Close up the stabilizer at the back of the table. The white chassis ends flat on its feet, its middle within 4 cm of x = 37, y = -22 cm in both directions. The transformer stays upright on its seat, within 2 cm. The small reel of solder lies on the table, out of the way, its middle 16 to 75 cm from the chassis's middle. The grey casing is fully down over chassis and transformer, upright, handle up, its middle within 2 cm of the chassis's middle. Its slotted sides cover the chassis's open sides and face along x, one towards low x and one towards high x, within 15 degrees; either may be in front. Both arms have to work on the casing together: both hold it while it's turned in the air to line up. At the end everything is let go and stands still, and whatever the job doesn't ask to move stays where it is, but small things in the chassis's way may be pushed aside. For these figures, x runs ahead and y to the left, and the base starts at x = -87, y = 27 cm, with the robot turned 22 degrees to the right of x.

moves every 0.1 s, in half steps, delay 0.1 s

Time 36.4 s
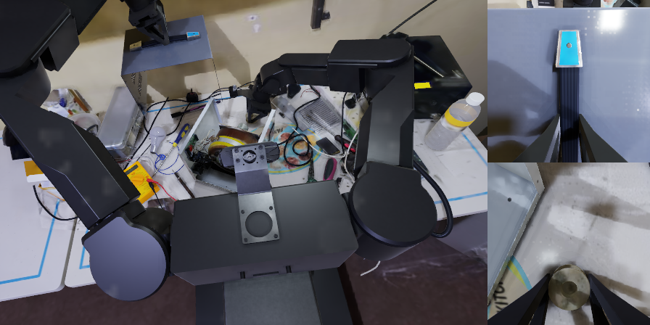C557 R488671402458591497491499600041e571597373 L441594400523597504520500402018e403551331

R503498506
R503498506e502504500
R503498506e502504500
R507492507
R517480508
R535452512
R549428513
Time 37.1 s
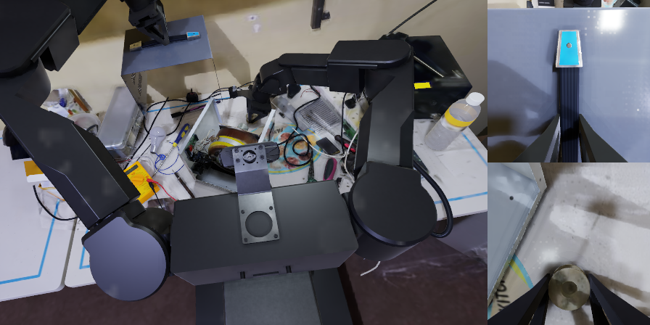C557 R489670401459591495490501599041e572596372 L441594400523597504520500402018e403551331

R556410522504506502490
R550414520504506504490
R529448509
R515476506
R506488503
